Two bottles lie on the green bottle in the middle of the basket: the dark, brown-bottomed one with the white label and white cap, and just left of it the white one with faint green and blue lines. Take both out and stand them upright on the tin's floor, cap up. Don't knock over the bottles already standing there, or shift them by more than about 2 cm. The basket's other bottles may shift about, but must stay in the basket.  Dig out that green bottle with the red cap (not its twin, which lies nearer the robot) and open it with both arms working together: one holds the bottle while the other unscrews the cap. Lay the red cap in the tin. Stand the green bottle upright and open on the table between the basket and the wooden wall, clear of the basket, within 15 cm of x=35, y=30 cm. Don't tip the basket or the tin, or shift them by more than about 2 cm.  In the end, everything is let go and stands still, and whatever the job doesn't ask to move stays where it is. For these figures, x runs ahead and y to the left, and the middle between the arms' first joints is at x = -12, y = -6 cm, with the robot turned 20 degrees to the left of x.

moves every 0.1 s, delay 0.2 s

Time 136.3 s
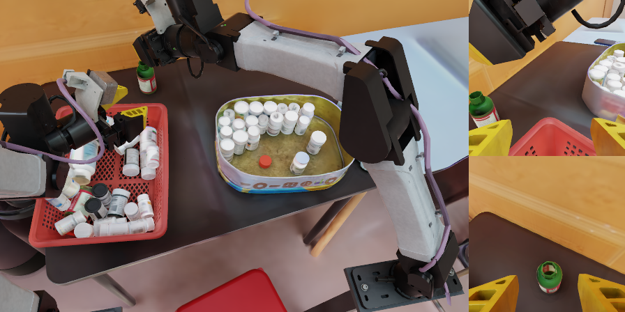C558 R466618391436552556565500576043 L464624354569514571572503430057

R500502500
R500502500
R500502500
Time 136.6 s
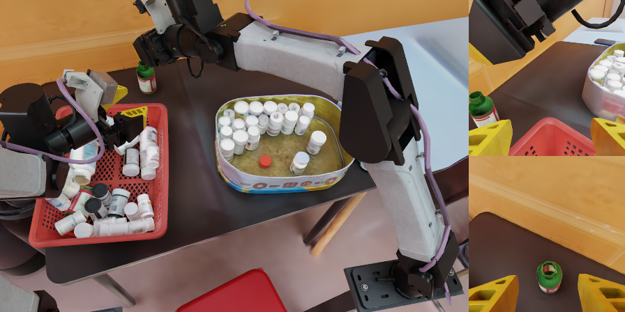C558 R466618391436552556565500576043 L464624354569514571572503430057

R500502500
R500502500
R500502500
R500502500
R500502500
done
